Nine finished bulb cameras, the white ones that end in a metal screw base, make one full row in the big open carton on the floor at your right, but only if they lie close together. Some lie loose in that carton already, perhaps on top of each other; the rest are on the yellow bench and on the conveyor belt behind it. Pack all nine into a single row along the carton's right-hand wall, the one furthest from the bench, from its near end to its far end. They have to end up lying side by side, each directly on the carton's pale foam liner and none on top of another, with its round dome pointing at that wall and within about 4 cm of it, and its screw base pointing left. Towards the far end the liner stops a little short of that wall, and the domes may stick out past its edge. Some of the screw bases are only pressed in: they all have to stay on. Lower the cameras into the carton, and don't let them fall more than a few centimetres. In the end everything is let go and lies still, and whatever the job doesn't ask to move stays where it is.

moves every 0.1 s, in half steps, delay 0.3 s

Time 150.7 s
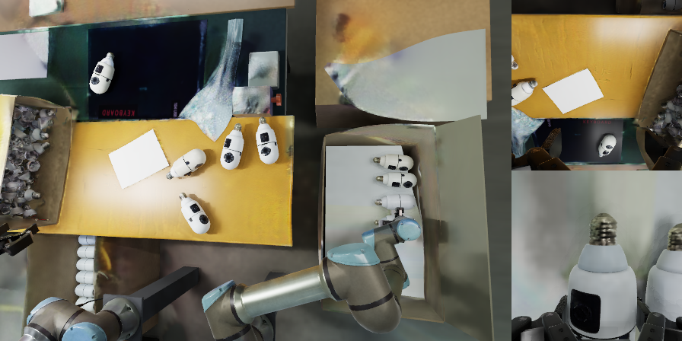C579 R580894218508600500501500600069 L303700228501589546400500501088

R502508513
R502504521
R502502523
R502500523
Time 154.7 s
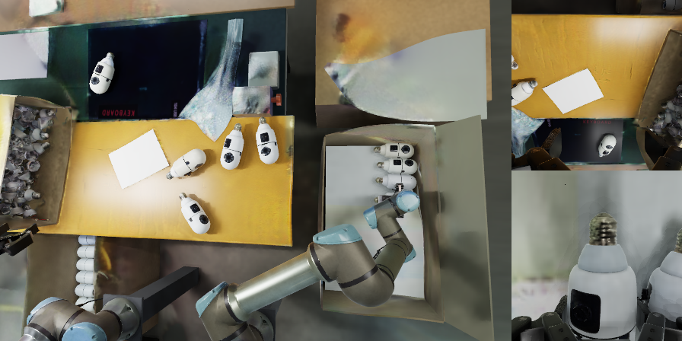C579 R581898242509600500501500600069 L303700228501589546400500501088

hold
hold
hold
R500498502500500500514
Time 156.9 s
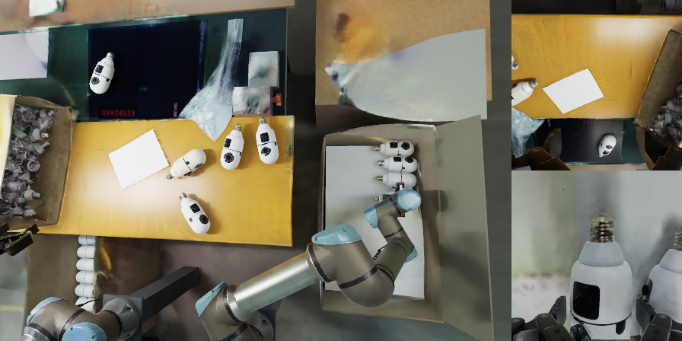C579 R582894243509600500501500600076 L303700228501589546400500501088

R494474501
R494474501
R494474499
R496484499
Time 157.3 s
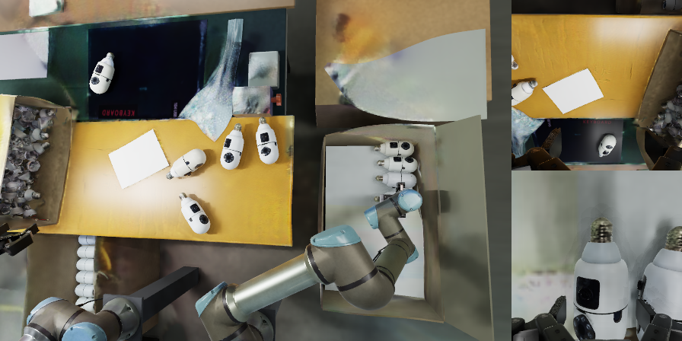C579 R581889243509600500501500600076 L303700228501589546400500501088

R496494499
hold
hold
hold
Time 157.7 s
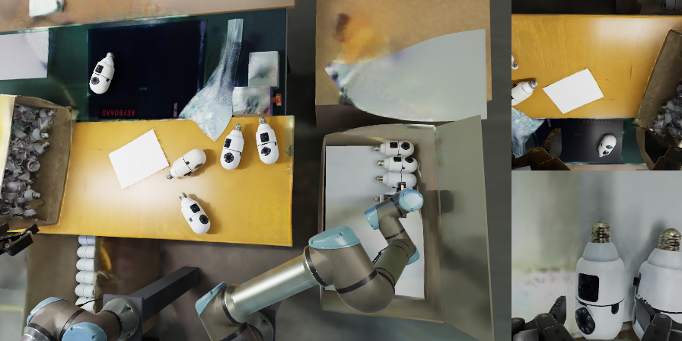C579 R581885243509600500501500600076 L303700228501589546400500501088

R492490513
R474458544500502502500
R443410589501504504500
R407362632501508504500
R366322659501510504500
R323292669499510504500
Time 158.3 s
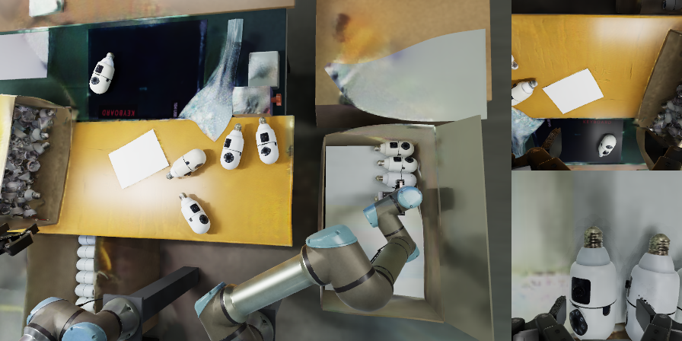C579 R578881248508600499501501600076 L303700228501589546400500501088

R375358608499506504500
R350350599497508504500
R308326594497510504500
R329342583498508502500
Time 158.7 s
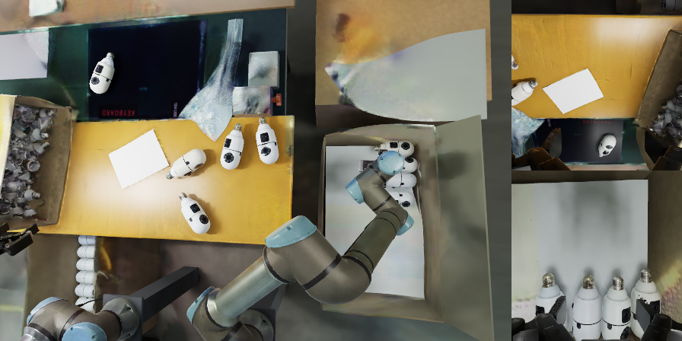C579 R553850275505600499507500600076 L303700228501589546400500501088

R323346558498508502500
R296338540495508503500
R317354536498506502500
R329370512498506502500
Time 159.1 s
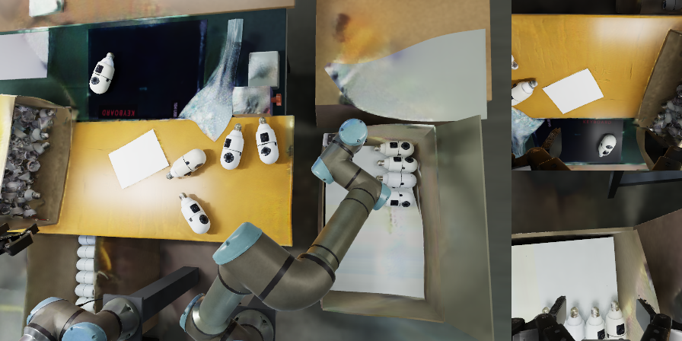C579 R524822290503600498512502599076 L303700228501589546400500501088

R326374493496508499500
R284342481496510499500
R340384473496508499500
R402430478
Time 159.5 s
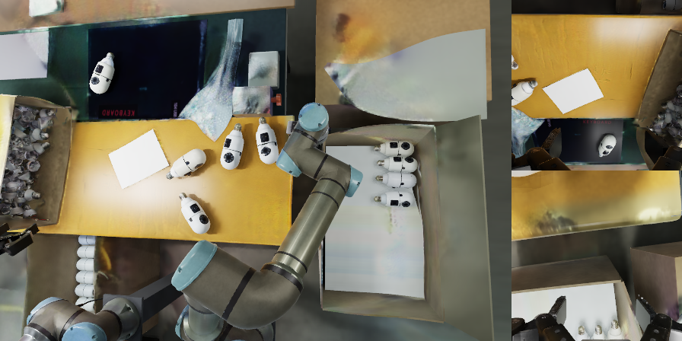C579 R491797295502600495516504599076 L303700228501589546400500501088

R457470490
R491492496
hold
hold
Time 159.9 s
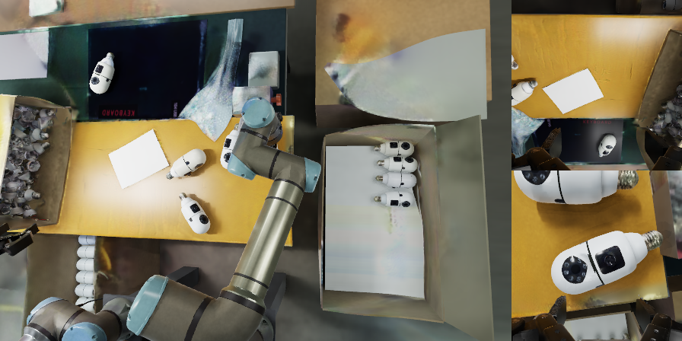C579 R464777292502600493520506598076 L303700228501589546400500501088

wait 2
R500500500500502500500
R498500502500508500500
R496502501500518498500
R493502503500526498500
R489502504500534498500
R487502504500542498500
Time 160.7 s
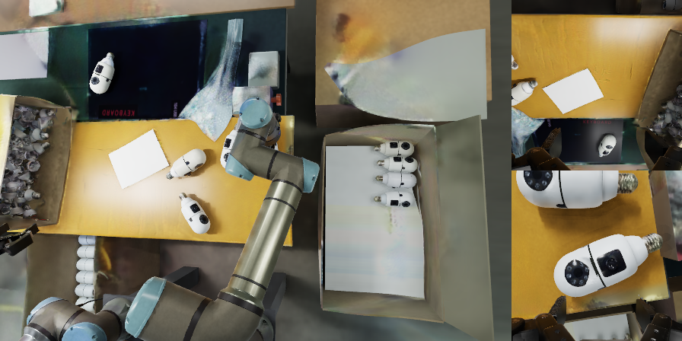C579 R463777292501600493524506597076 L303700228501589546400500501088

R485504505501548496500
R485506505499552496500
R482506507499554496500
R482504507499556496500
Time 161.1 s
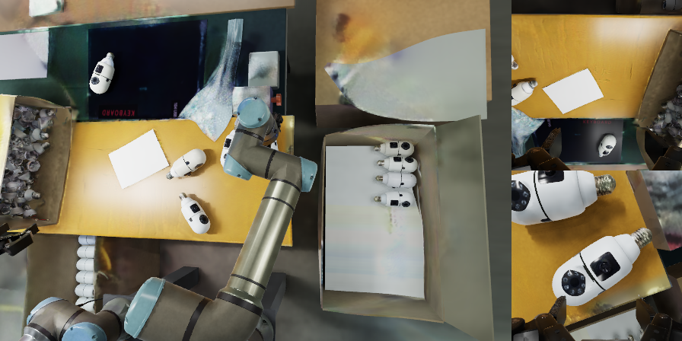C579 R462776292501600493545505589076 L303700228501589546400500501088

R481504507501556496500
R483506505501556496500
R483506505499554496500
R483506503499552496500
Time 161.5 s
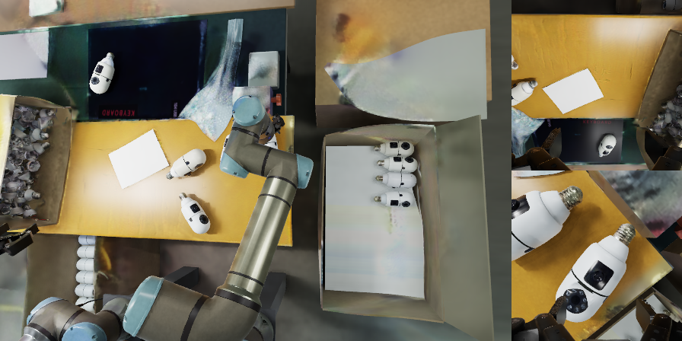C579 R459777293502600492573504569076 L303700228501589546400500501088

R485504503498546498500
R487504504500540498500
R489504504498532498500
R491504503498524498500
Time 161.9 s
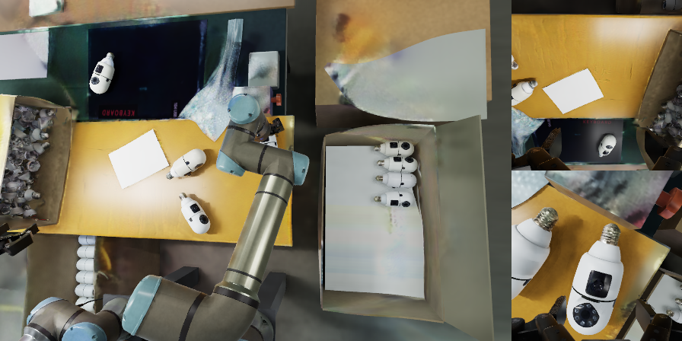C579 R456777294502600492592502540076 L303700228501589546400500501088

R496504501498516498500
R498504502500506500500
R498504502
R498504500
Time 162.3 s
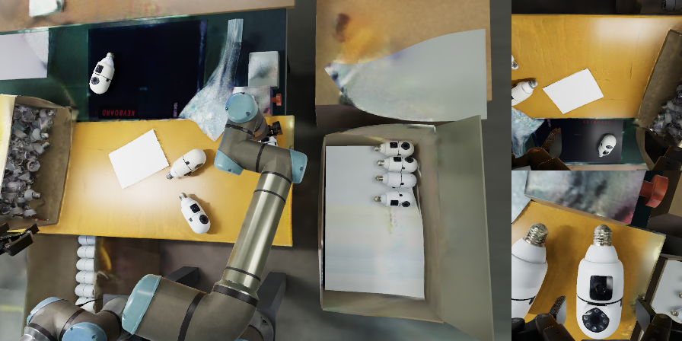C579 R454778294501600491598501522076 L303700228501589546400500501088

R500504500
R500504500
hold
hold
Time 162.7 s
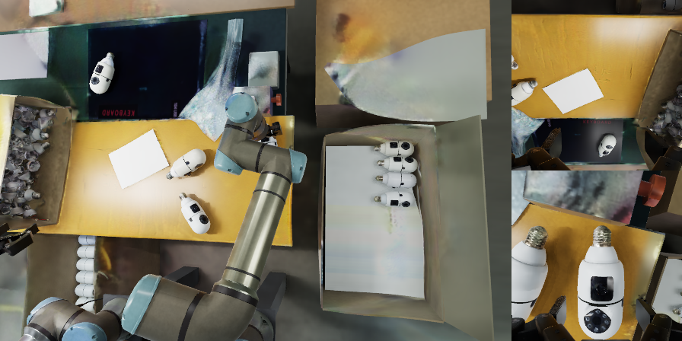C579 R454778294501600491598500520076 L303700228501589546400500501088

hold
hold
R500510498500502500512
R503522496500502500512
R503532494500502500511
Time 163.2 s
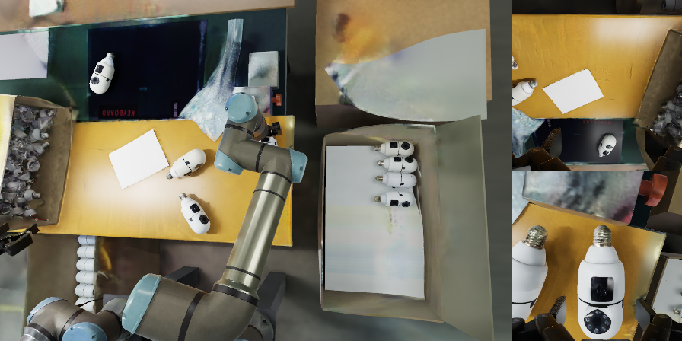C579 R454778294501600491598501520076 L303700228501589546400500501088

R503532494
R501522496
R501520496
R501520496
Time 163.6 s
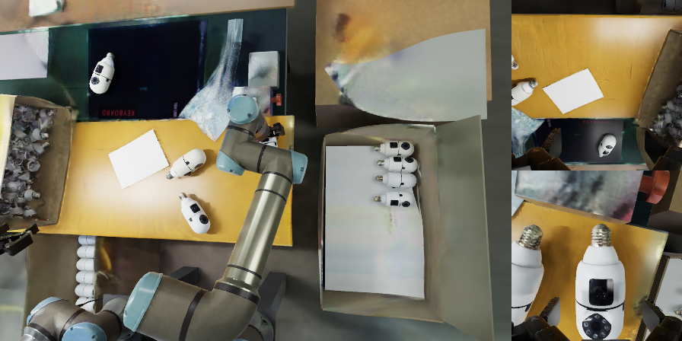C579 R454781294501600491598500519087 L303700228501589546400500501088

R501522496
R500520498
R500518498
R501518496
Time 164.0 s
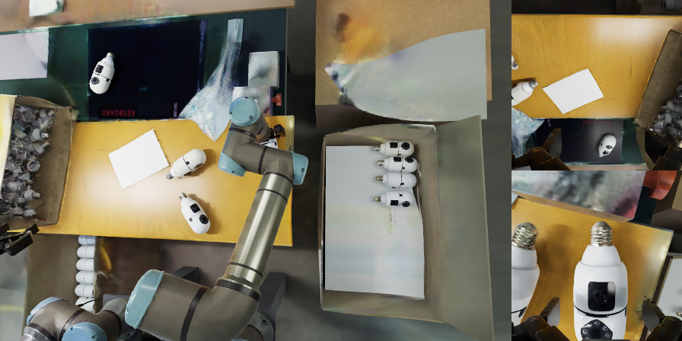C579 R454785294501600491598500519087 L303700228501589546400500501088

R501516496
R501516496
R500514498
R499512496
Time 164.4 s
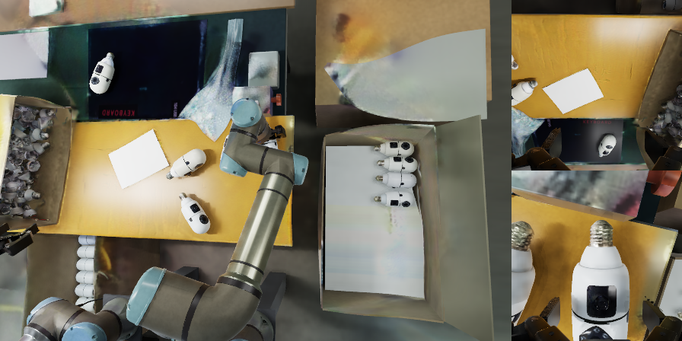C579 R454788293501600491598500519087 L303700228501589546400500501088

R498512498
R499512496
R500510498
R500508498
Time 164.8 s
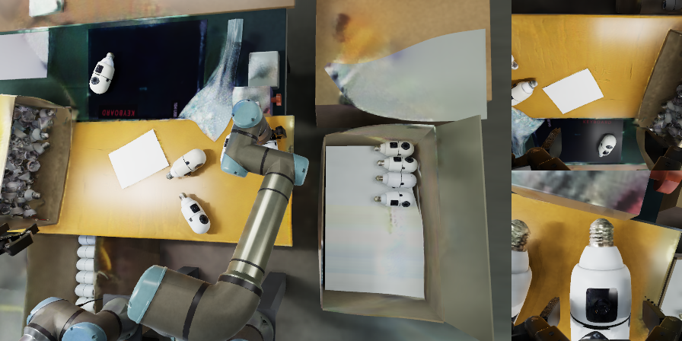C579 R454790293501600491598501519087 L303700228501589546400500501088

R500506498
R500506498
R500508498
R500508498
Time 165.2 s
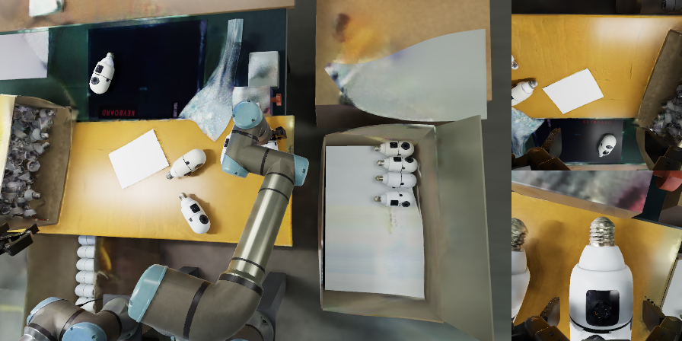C579 R454791293501600491598501519087 L303700228501589546400500501088

R498508498
R498508498
R500508498
R501508496
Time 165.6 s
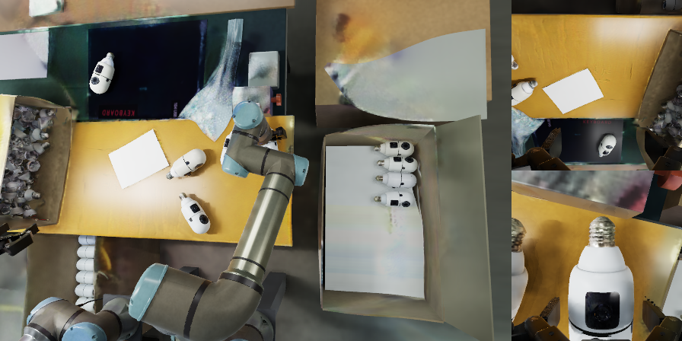C579 R454792293501600491598501519087 L303700228501589546400500501088

R499508496
R499508496
R500508498
R500504498
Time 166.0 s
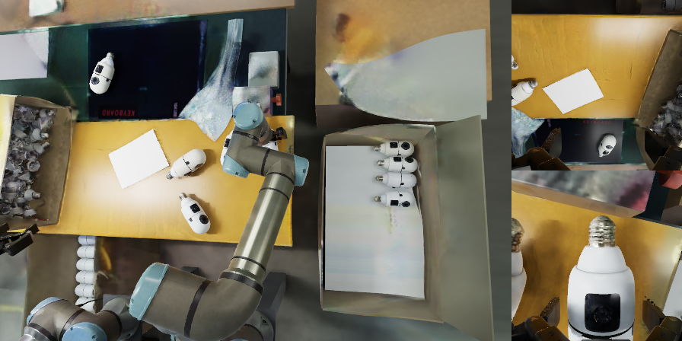C579 R455793293501600491598501519087 L303700228501589546400500501088

hold
hold
hold
R500502500500500500460
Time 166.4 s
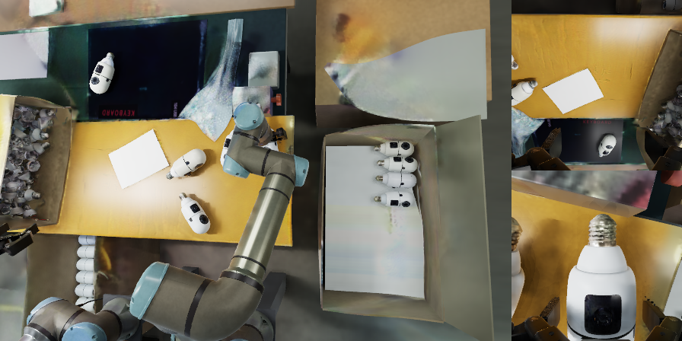C579 R455794293501600491598501519087 L303700228501589546400500501088

R500500500500500500460
R500500500500500500460
R500500500500500500460
R500500500500500500460
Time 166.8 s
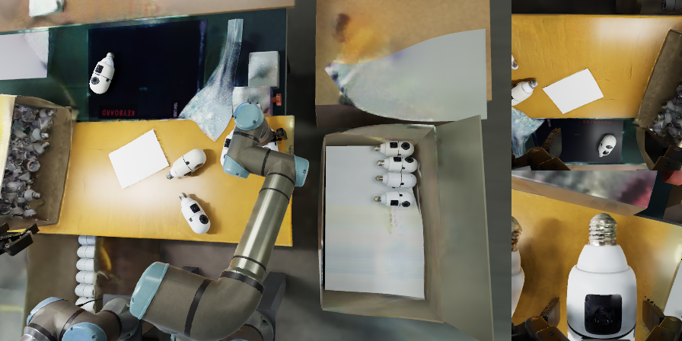C579 R455794293501600491598501519080 L303700228501589546400500501088

R500500500500500500460
R500500500500500500460
hold
hold
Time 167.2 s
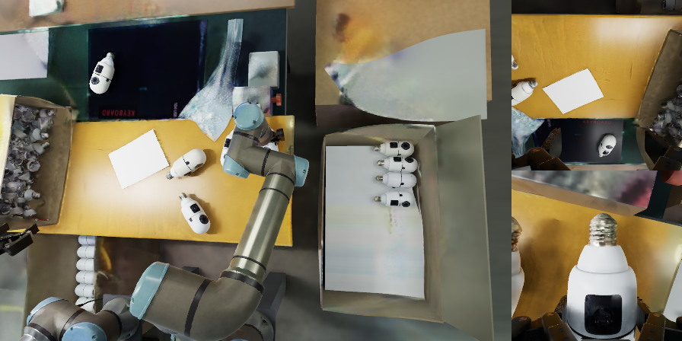C579 R455794293501600491598501519069 L303700228501589546400500501088

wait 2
R499492496
R499482494
R499474492
R501472494
R501472492
R499472492
R499472492
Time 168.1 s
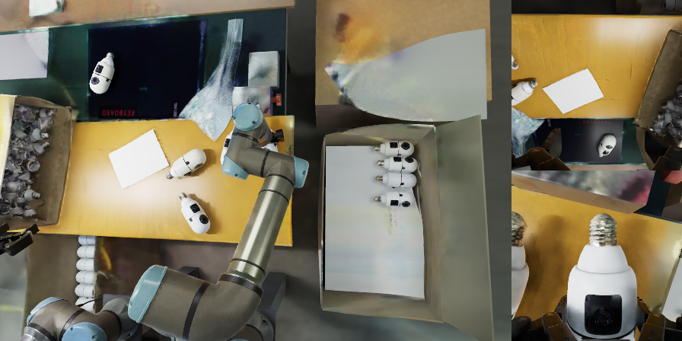C579 R454792291501600491598501519069 L303700228501589546400500501088

R499472492
R501472492
R501472492
R501482496
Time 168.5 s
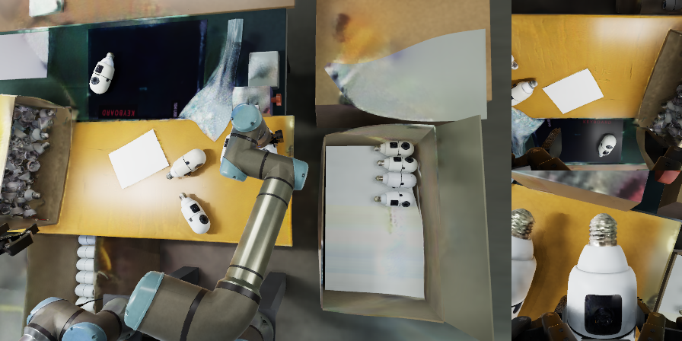C579 R454788290501600491598501519069 L303700228501589546400500501088

R500490498
hold
hold
R500496502
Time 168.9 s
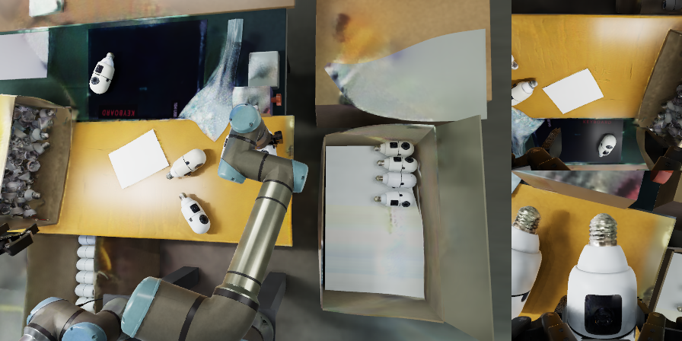C579 R454784289501600491598501519069 L303700228501589546400500501088

R500496502
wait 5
R541508489
R627526460
R702544427
R686542424
R598524455
R525508486
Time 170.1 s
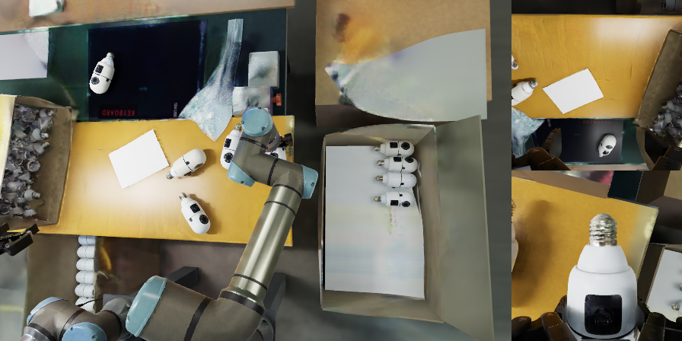C579 R468786285501600491598501519069 L303700228501589546400500501088

hold
hold
hold
hold
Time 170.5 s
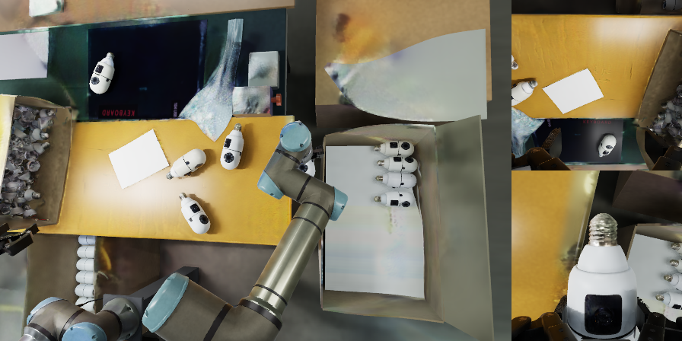C579 R485790277501600491598501519069 L303700228501589546400500501088

R504502501
R512508500500496500490
R526518503500492500490
R542530503502486502490
R558540504502484502490
R570550505502480502490
R581558502502476500490
R590566498502472500490
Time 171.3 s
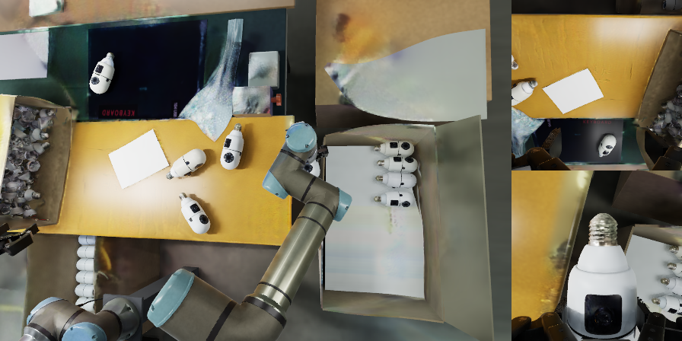C579 R490793278501600492597501525069 L303700228501589546400500501088

R601574492502468502490
R608580487502466502490
R613588480502464502490
R616592474502464500490
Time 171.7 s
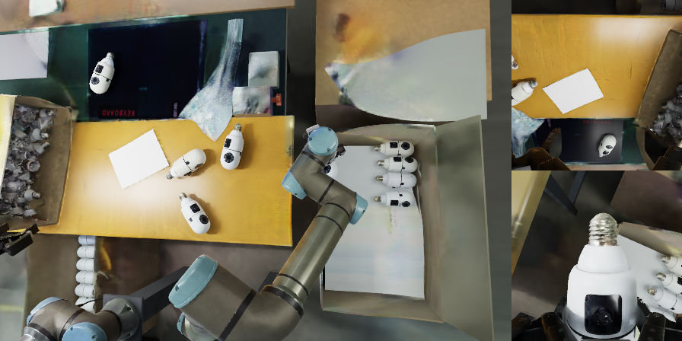C579 R505804278501600494592501540069 L303700228501589546400500501088

R620598467502462500490
R622600457502460498490
R619604448502458500490
R616606442502458500490
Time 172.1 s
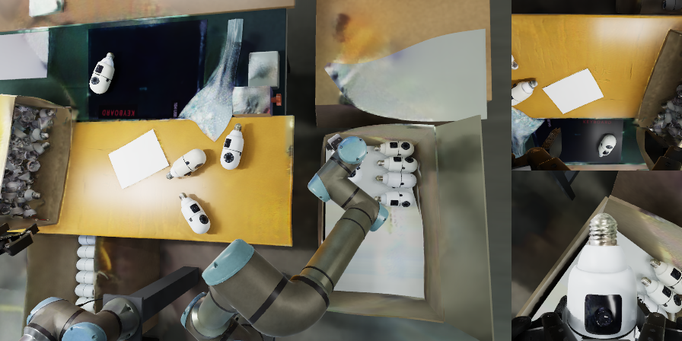C579 R525819274502600495581501559069 L303700228501589546400500501088

R613608435502458500490
R606608428500458498490
R601608423500460498490
R592606419500460498490
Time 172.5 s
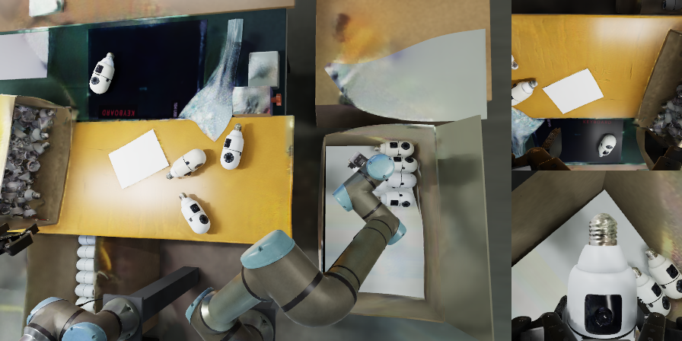C579 R547838264503600497562500578069 L303700228501589546400500501088

R584602418500462498490
R574598416498462498490
R568592417498466498490
R559586419498468498490
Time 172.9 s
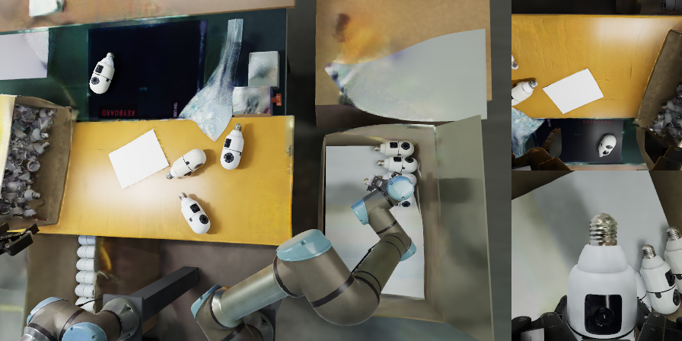C579 R565857251505600499540499591069 L303700228501589546400500501088

R550580424498470498490
R541572430498472498490
R534564437498476498490
R526554446498480498490
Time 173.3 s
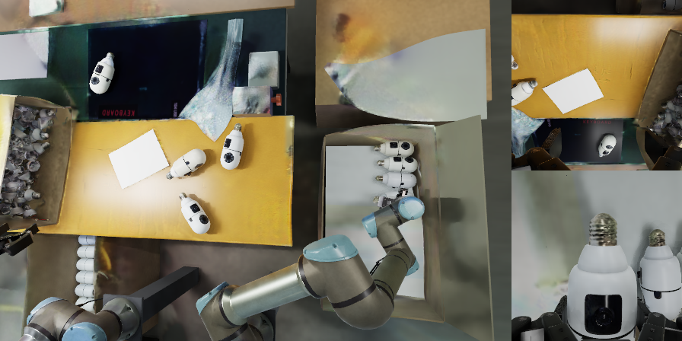C579 R577873236507600500520499598069 L303700228501589546400500501088

R520544455498484500490
R514534466498488500490
R508522479500492500490
R502512490
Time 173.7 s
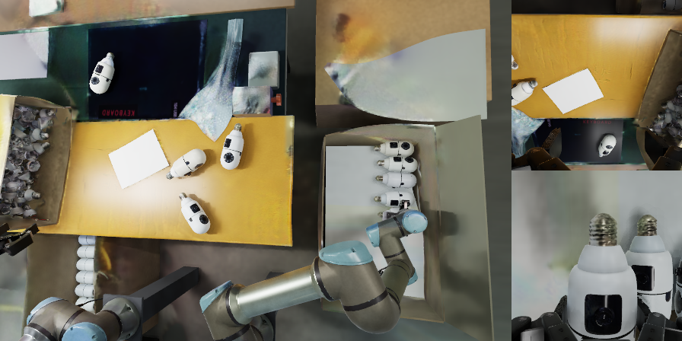C579 R583883225508600500505500600069 L303700228501589546400500501088

R501504496
R498504498
R498504498
R498504498
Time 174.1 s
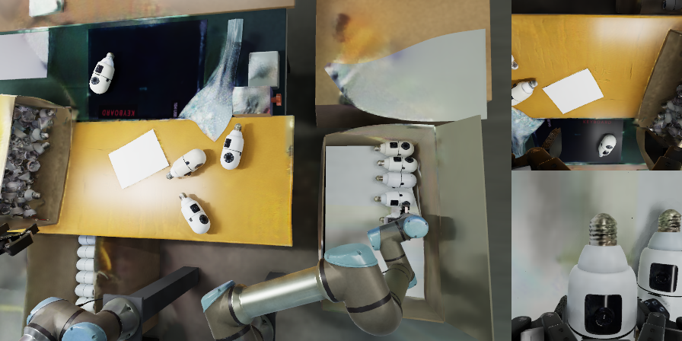C579 R584886222509600500500500600069 L303700228501589546400500501088

R498504498
R498504500
hold
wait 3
R496506499
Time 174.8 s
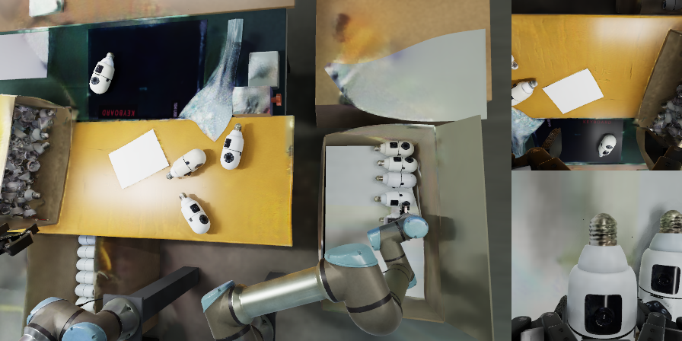C579 R584887221508600500500500600069 L303700228501589546400500501088

R494510499
R492514501
R492514501
R494516501
R498520500
R500522500
R500522500
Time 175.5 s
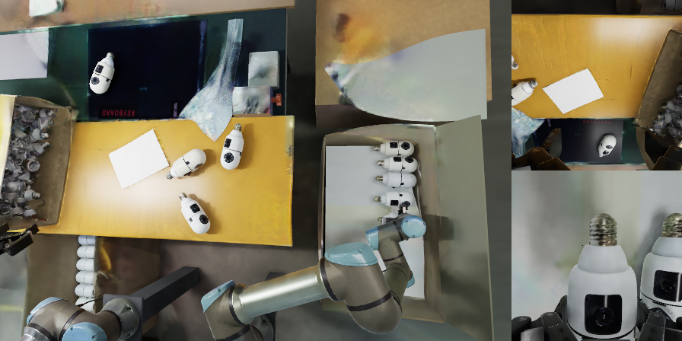C579 R583889221508600500500500600069 L303700228501589546400500501088

R500512500
R502512500
R502512500
R502514500
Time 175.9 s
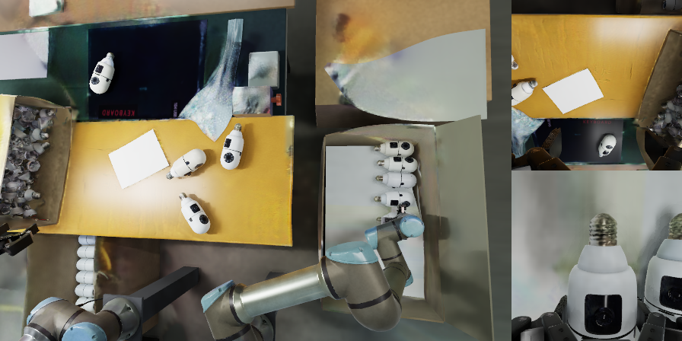C579 R582893221508600500500500600069 L303700228501589546400500501088

R500512500
R500512500
R500508500
R501506504
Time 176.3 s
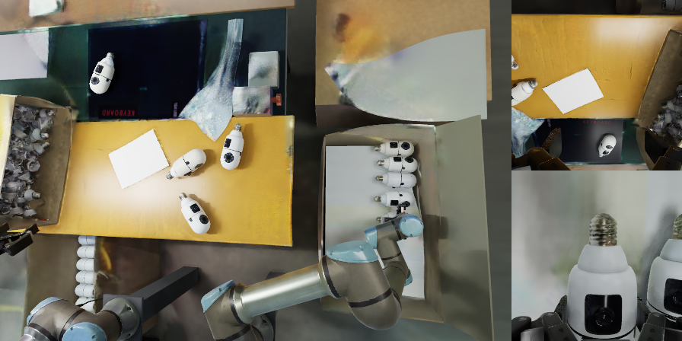C579 R582895221508600500500500600069 L303700228501589546400500501088

R503504509
R502504511
R501504506
R499502506
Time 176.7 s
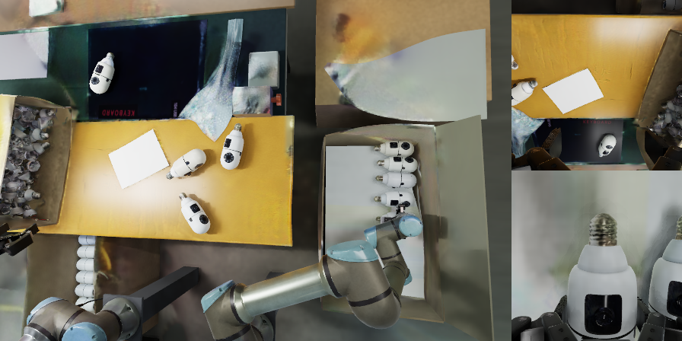C579 R582897222508600500500500600069 L303700228501589546400500501088

R499502506
R499500508
R501500506
R501500506
